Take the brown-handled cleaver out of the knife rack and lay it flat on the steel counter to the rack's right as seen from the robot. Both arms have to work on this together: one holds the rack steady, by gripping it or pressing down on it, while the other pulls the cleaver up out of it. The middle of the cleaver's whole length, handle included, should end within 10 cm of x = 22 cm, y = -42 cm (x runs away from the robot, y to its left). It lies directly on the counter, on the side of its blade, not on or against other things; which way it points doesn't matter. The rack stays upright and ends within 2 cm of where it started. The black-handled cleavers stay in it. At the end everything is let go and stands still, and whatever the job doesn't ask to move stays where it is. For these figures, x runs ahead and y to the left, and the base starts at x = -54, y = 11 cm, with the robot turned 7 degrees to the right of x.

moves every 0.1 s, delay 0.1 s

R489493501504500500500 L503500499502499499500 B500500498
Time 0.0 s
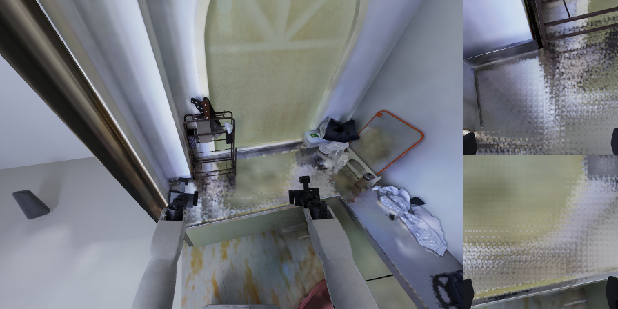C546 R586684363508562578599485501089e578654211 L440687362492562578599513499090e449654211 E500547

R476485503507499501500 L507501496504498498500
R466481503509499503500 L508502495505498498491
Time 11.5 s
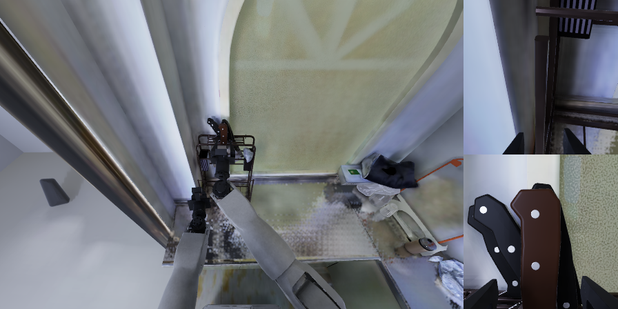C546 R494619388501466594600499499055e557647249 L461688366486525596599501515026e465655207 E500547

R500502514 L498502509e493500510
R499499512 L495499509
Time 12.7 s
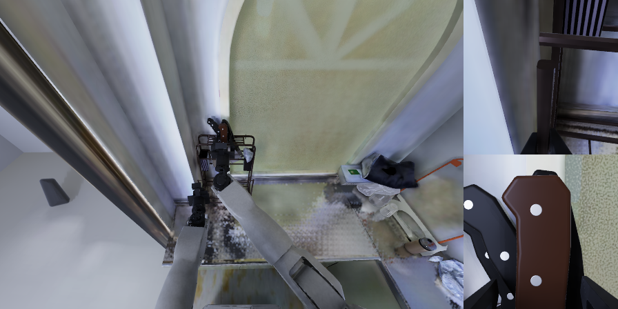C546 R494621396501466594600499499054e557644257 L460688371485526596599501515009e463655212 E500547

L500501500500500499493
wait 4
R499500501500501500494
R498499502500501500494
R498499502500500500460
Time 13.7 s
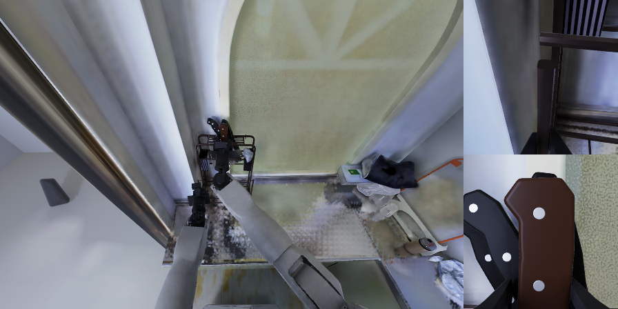C546 R493620397501466594600499499036e556644257 L460688371485526596599501515009e463655212 E500547

R500500500500500500465
R500500500500500500464
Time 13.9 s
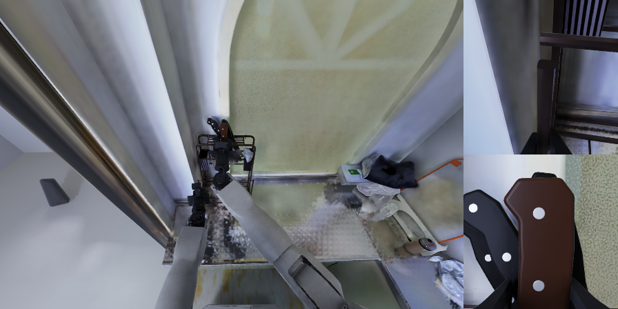C546 R493620397501466594600499499036e556644257 L460688371485526596599501515009e463655212 E500547

R500495498
R500490497
R500478497
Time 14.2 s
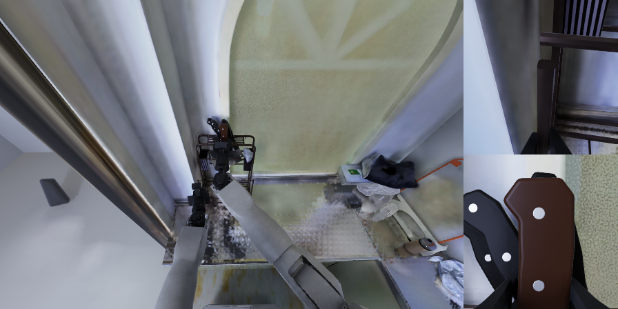C546 R494620397501468595600499498036e556644257 L460688371485526596599501515009e463655212 E500547

R498466497e506498507
R498447498e505495511
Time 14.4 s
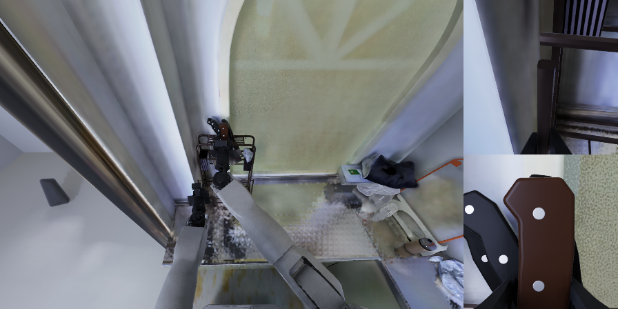C546 R494618397502471596600498498036e557644258 L460688371485526596599501515009e463655212 E500547

R498434499504500500490
R496426498505500501490
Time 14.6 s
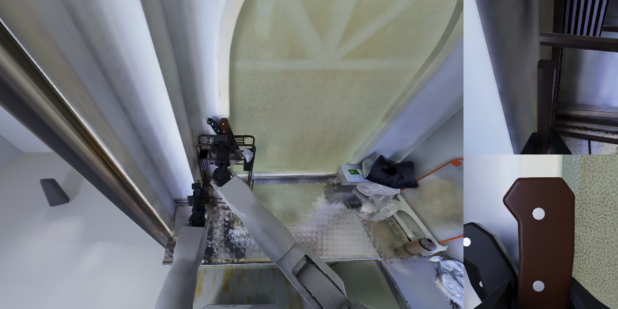C546 R494608396502470595600497498036e558643260 L460688371485526596599501515009e463655212 E500547

R498427498504499501490
R498429498503499501490
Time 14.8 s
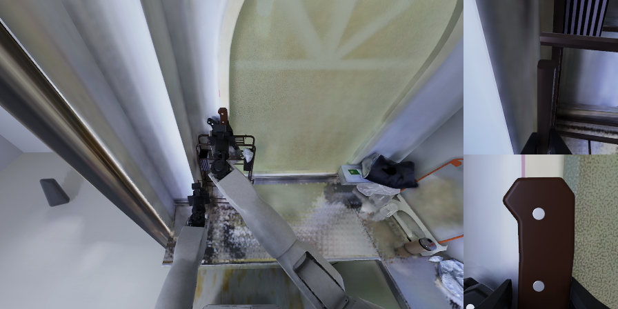C546 R494596397502469595600497497036e557641262 L460688371485526596599501515009e463655212 E500547

R498430498503500501490
R498436498503500501490
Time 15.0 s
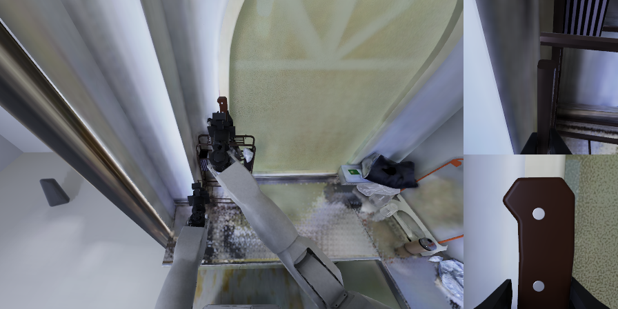C546 R494582397502469595600497497036e556639266 L460688371485526596599501515009e463655212 E500547

R497442497503499501490e500486522
R498458497503499501490e504489518
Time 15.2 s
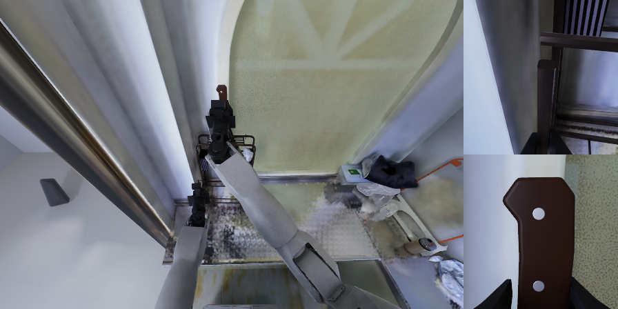C546 R493575397502470595600498498036e556637269 L460688371485526596599501515009e463655212 E500547

R500469498503500501490
R501484498
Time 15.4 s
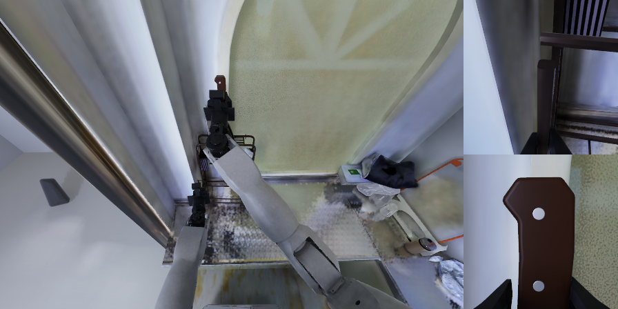C546 R493569397501468595600498498036e556635271 L460688371485526596599501515009e463655212 E500547

R500492498
R501492498
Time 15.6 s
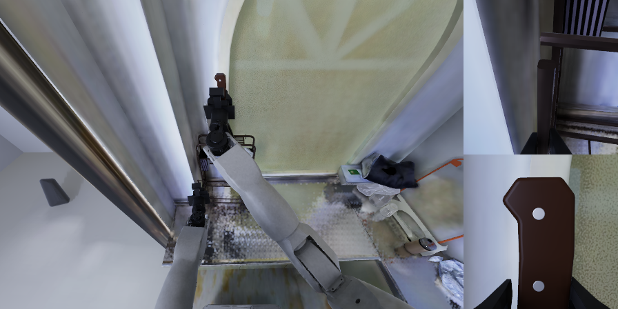C546 R493569397501469595600498498036e556635272 L460688371485526596599501515009e463655212 E500547

R501492498
R500493498
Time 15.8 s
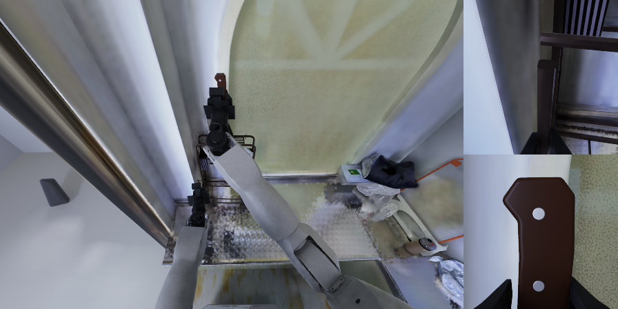C546 R493569397501468595600498498036e556635272 L460688371485526596599501515009e463655212 E500547

R500494499
R500496499
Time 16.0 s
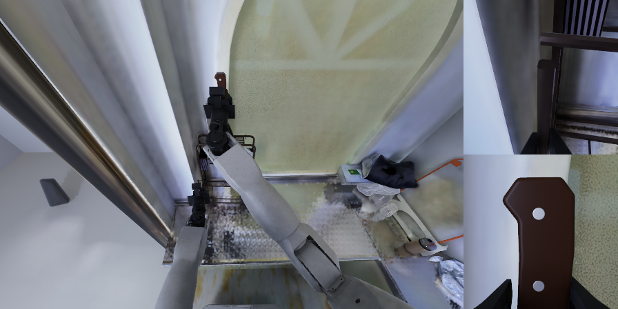C546 R493568397502468595600498498036e556635272 L460688371485526596599501515009e463655212 E500547

R500498499
hold
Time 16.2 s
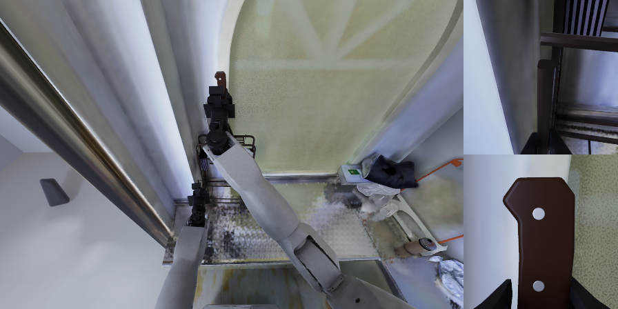C546 R493567396502467594600499498036e556635272 L460688371485526596599501515009e463655212 E500547

hold
hold
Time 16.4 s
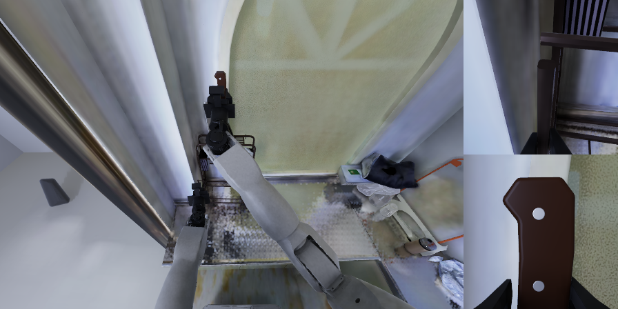C546 R493567396502467594600499498036e556635272 L460688371485526596599501515009e463655212 E500547

R508500491498500500490
R517501482497500500490
R527505479495501501490
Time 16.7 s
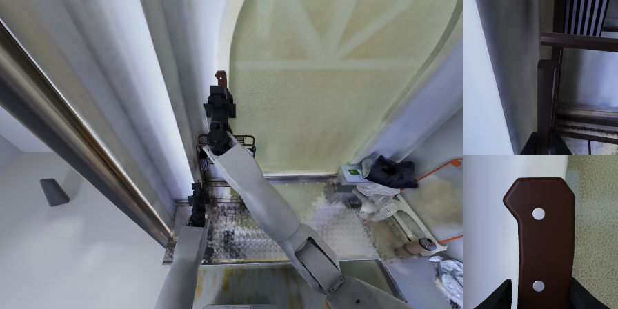C546 R495565392502468595600500498036e557637270 L460688371485526596599501515009e463655212 E500547

R533511482493501501490
R530513486493501500490
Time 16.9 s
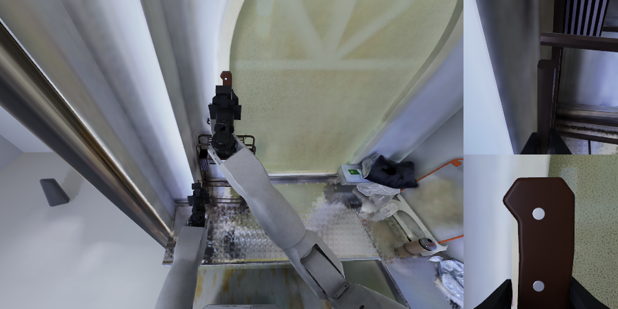C546 R502566389503473596600501497036e560639267 L460688371485526596599501515009e463655212 E500547

R530512490493501500490
R533513495492501501490
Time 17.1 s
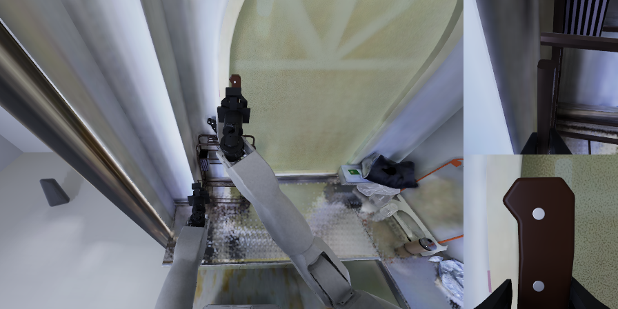C546 R508568387504477597600500496036e563641264 L460688371485526596599501515009e463655212 E500547

R534512496493501501490
R533513497493501500490
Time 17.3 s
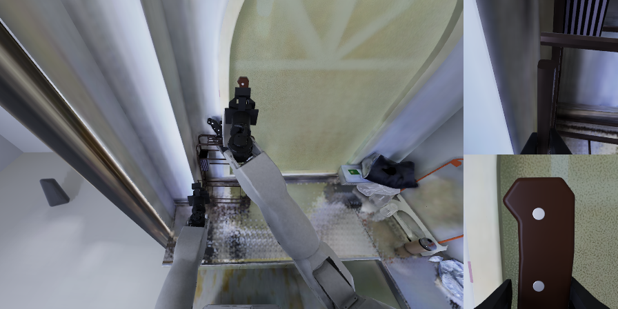C546 R516569386506481598600502494036e565642262 L460688371485526596599501515009e463655212 E500547

R533516498492500500490
R532515498492500501490
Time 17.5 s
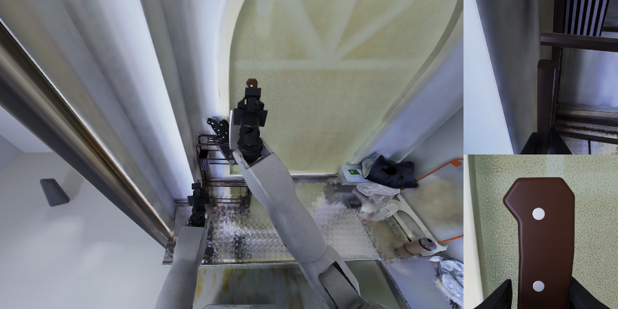C546 R522572386506486599600502494036e568644260 L460688371485526596599501515009e463655212 E500547

R533514498492500501490 L500500500500500500518
R533515498492500501490 L500500500500500500518
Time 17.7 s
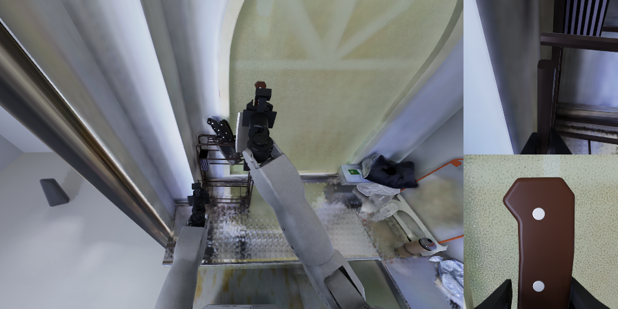C546 R530574386508491599600503493036e570645259 L460688371486526596599499515011e463655212 E500547

R531515498493500500490 L500500500500500502514
R531517497492501500490 L499496501
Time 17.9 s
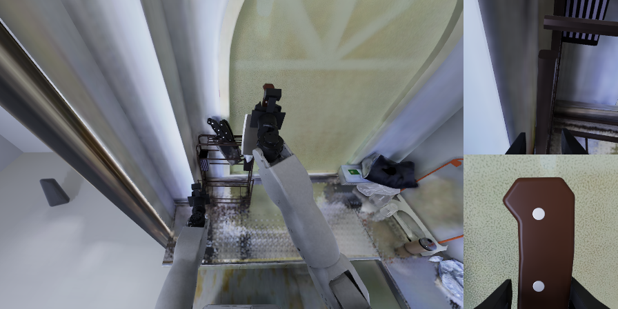C546 R538576386509497600600503491036e573646257 L460689371486526596599500515025e463655212 E500547

R531519497492500501490 L499497501
R530518497492500501490 L498498500
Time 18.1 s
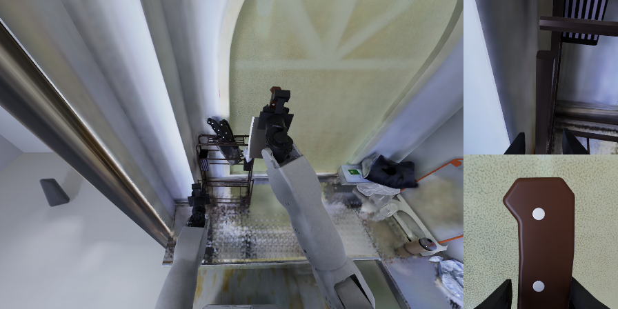C546 R543578385510501600599504490036e575646255 L460689371486526596599500515025e463655212 E500547

R529520496492500501490 L499499498e495500498
R530522496492500501490 L500499495
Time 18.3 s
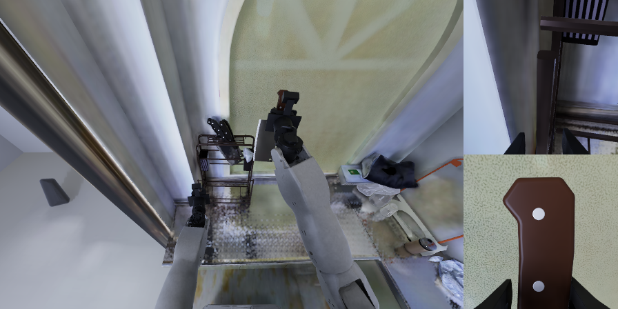C546 R550581385510506599599505490036e577647254 L459689371485526595599500516025e463655212 E500547

R528522496492500501490 L500499493
R527525496492500500490 L500500489
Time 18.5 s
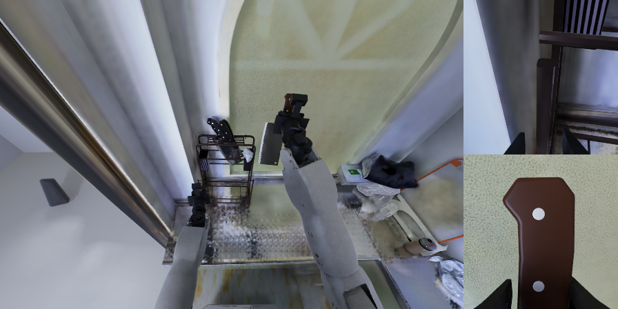C546 R556585384511511599599505488036e579648252 L460687371485525596599500515025e463655211 E500547

R526526495492500501490e521503489 L500503484
R524526494492500501490e524502489 L501503483
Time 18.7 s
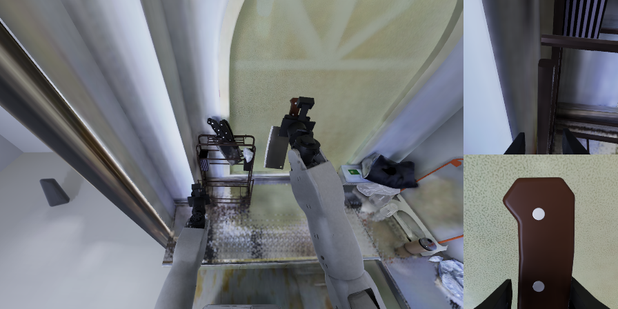C546 R561589383511516598599506488036e582648250 L460688368485525596599500516025e463655209 E500547

R527527494492500500490 L501502483
R528528494492501500490 L502501482
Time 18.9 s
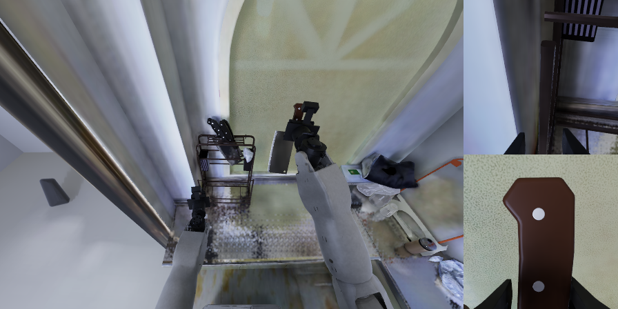C546 R567594382512521597599506487036e586649248 L460688365485525596599500516025e463655206 E500547

R524529494492500501490 L501502482
R520532494492500501490e523501485 L501503482
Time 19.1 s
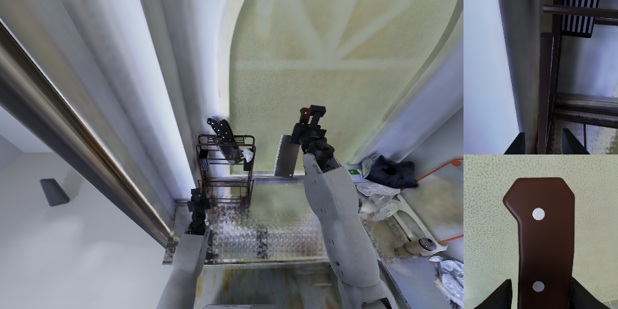C546 R573598381513526596599505485036e588649245 L461688362485526596599500516025e463655203 E500547

R520533493492500501490e527500485 L501502483
R523532493493500500490 L501501484
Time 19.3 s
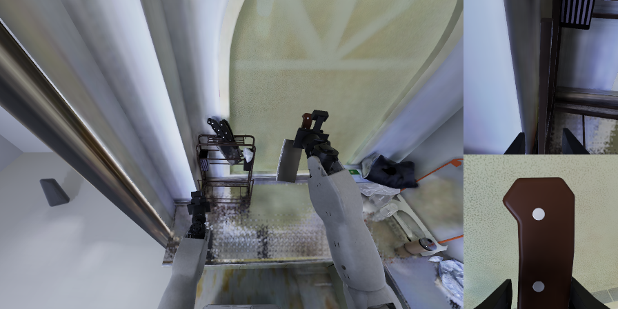C546 R575604380512531594599506486036e592649243 L461688359485526595599500516025e463655200 E500547

R525532493493501500490 L501501487
R522535493492501501490 L501501490
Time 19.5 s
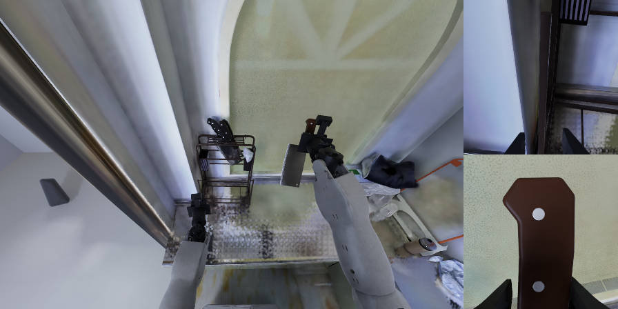C546 R582609379514534593598505483036e595649240 L462689357485526595599500516025e463655198 E500547

R518535493492500501490e524498486 L500500492
R519534493492500501490e529496486 L499500495
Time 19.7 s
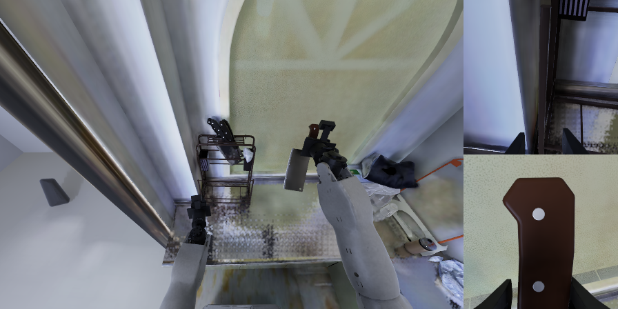C546 R585616378514539591598507482036e599649237 L462689355485526595599500516025e463654197 E500547

R524532493492500500490 L499500497
R526531493493501500490
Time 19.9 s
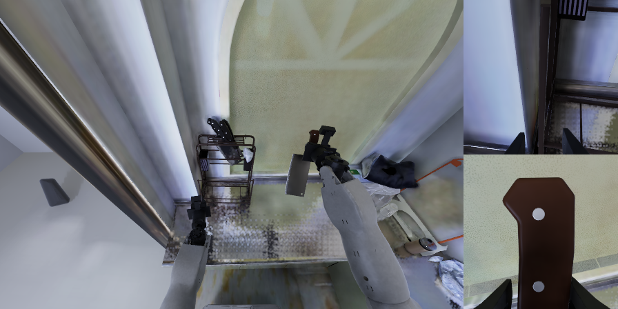C546 R589621377514543589598506482036e603649235 L462689355485526595599500516025e463654196 E500547

R522533492492500501490
R519536492491499502490e526494487
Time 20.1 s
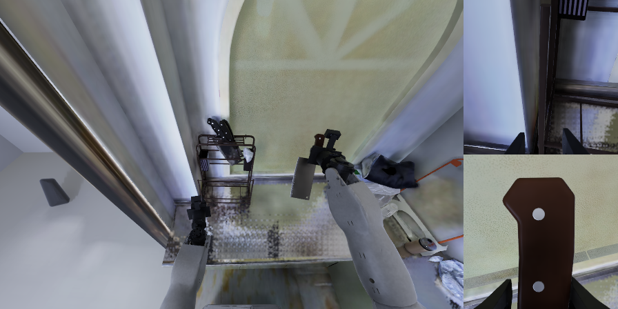C546 R594626375515547587598506480036e606648233 L462689355485526595599500516025e463654196 E500547

R521534492492500501490e531491488
R526531493493501500490
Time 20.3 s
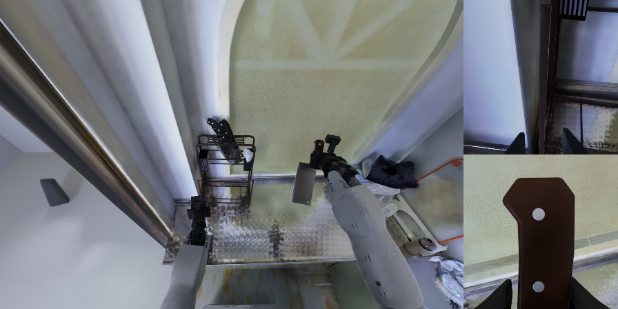C546 R598634374514553584598506480036e612647230 L462689355485526595599500516025e462654196 E500547

R527531493493502500490
R522533492492501501490e523491490
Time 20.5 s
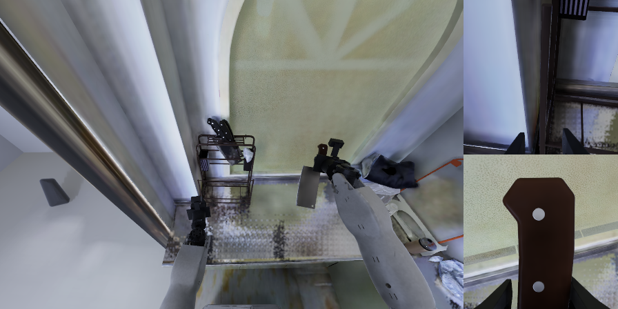C546 R604639373515556581597506478036e615646228 L462689354485526595599500516025e462654196 E500547

R518534491492499502490e528489490
R526532492492500500490
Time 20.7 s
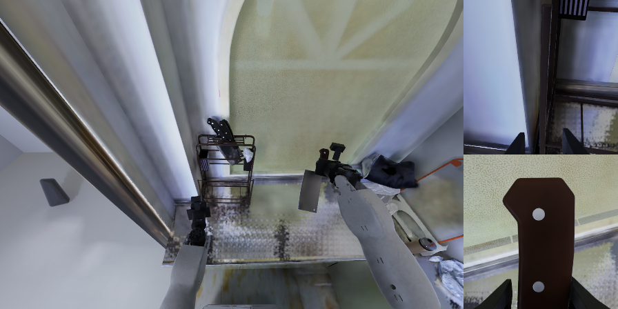C546 R604645371513560579598507479036e618645227 L462689354485526595599500516025e462654196 E500547

R529530493493502500490
R523531492492501501490e524488493
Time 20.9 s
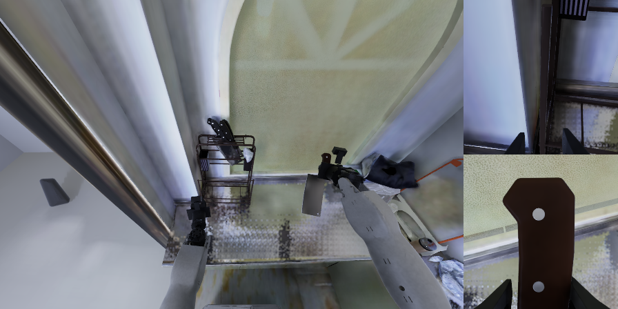C546 R612649371516562577597504476036e621643226 L462689354485526595599500516025e462654196 E500547

R520533491492500502490e529485494
R526530492493500500490
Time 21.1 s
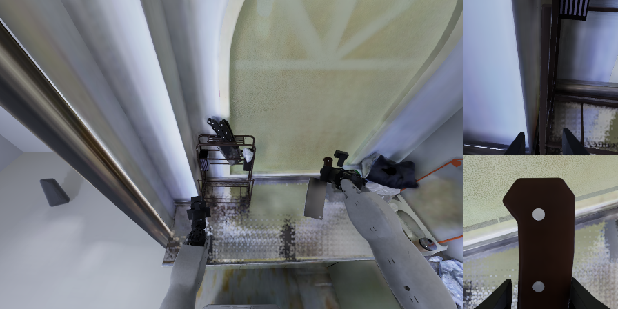C546 R613656369513567573597506477036e625641225 L462689354485526595599500516025e462654196 E500547

R530529492493502500490
R525531492492501501490
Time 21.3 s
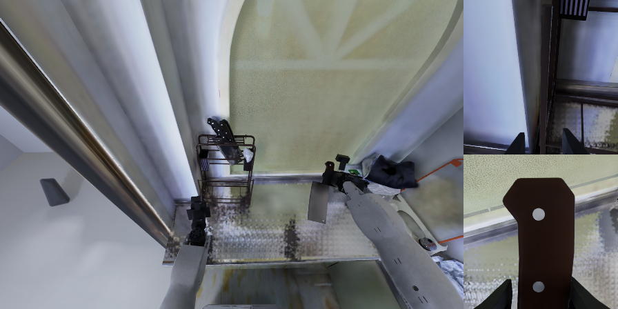C546 R620661368516569570597504474036e628639224 L462689354485526595599500516025e462654196 E500547

R521532491492500502490e525484498
R522532491492500502490e530480499
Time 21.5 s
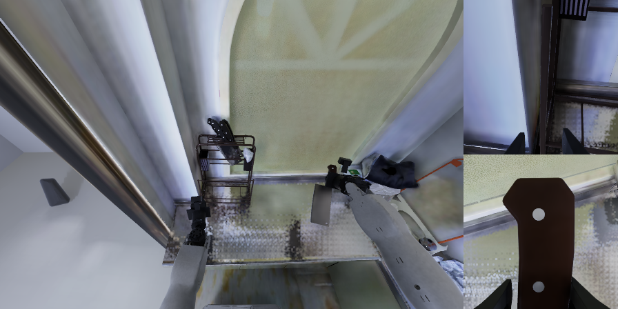C546 R622667367514573567596505474036e632637224 L462689354485526595599500516025e462654196 E500547

R530530491492501500490
R533526493493502499490
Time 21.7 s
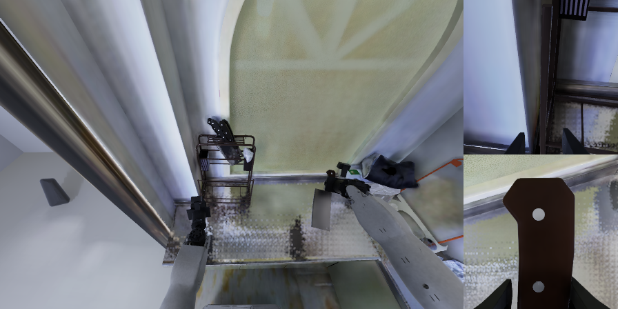C546 R629675364515577562596503472036e636634224 L462689354485526595599500516025e462654196 E500547

R526526494493501501490e519485503
R522529493493500502490e520483505
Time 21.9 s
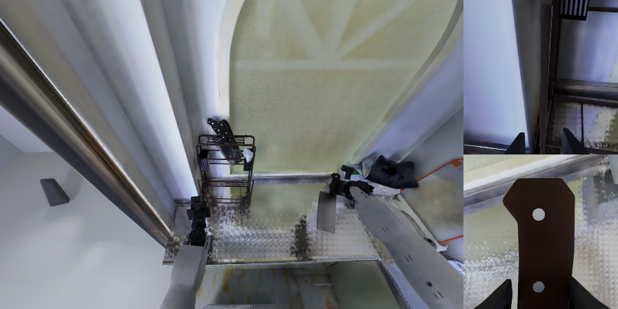C546 R631679364515579559596503472036e639632224 L462689354485526595599500516025e462654196 E500547

R527526493493500501490
R532524494493502500490
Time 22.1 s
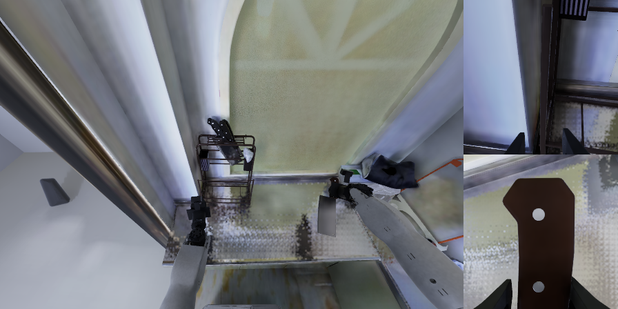C546 R637686362515583555596502471036e641630225 L462689354485526595599500516025e462654196 E500547

R527526493493502502490
R522529492492501502490e514486509
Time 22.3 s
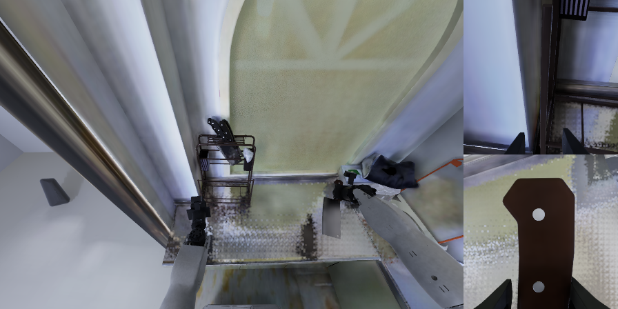C546 R641689362515584552595502470036e642629226 L462689354485526595599500516025e462654196 E500547

R523531491492501502490e516484510
R529526493493501501490
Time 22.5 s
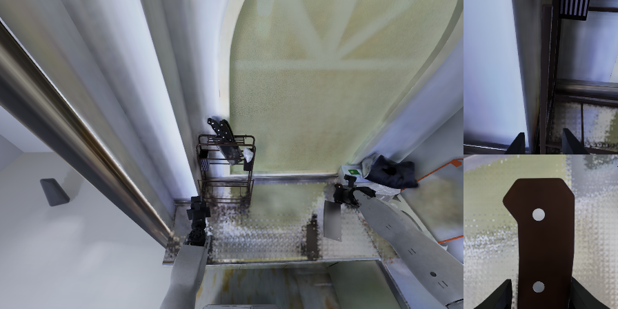C546 R642698359512588547596503471036e644627228 L462689354485526595599500516025e462654196 E500547

R533520496494502500490
R526525496494501501490
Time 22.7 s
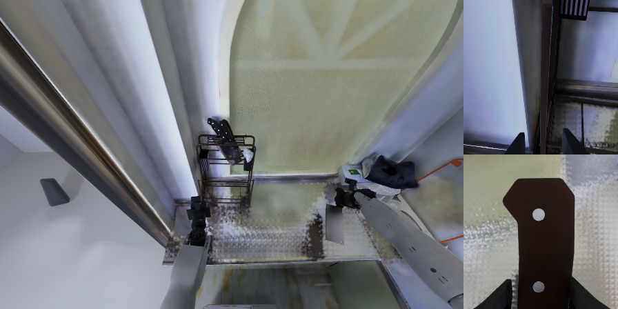C546 R650703359514589543595501469036e645626231 L462689354485526595599500516025e462654196 E500547

R519532494494501502490
R517533493493501501490e501495515
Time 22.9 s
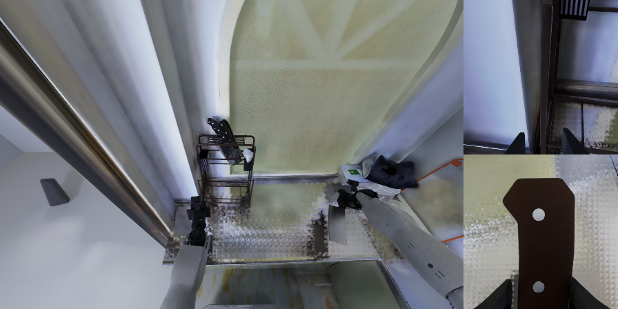C546 R653707358514590541595500468036e645625233 L462689354485526595599500516025e462654196 E500547

R513535494494501502490e499496517
R511531498496501502490
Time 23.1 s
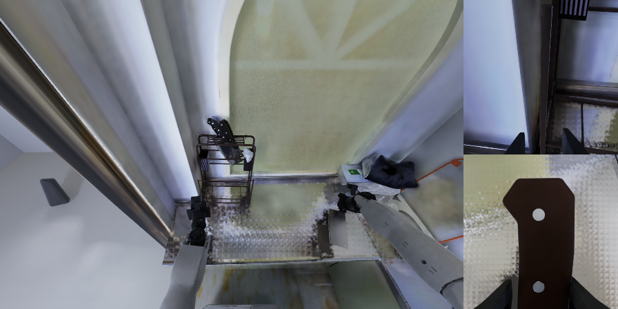C546 R652716356511593536595500469036e644626236 L462689354485526595599500516025e462654196 E500547

R516526500497503500490
R510517499497502501490
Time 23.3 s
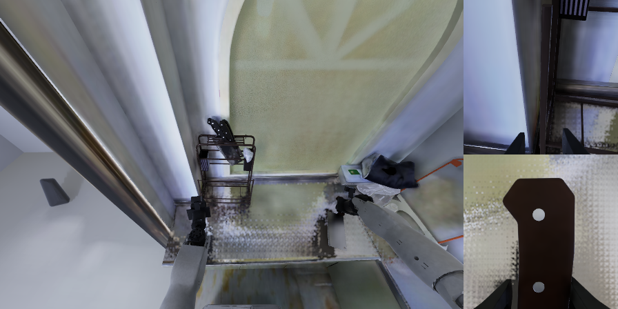C546 R657722356514593534594498467036e642626239 L462689354485526595599500516025e462654196 E500547

R502516499498501502490
R500517499
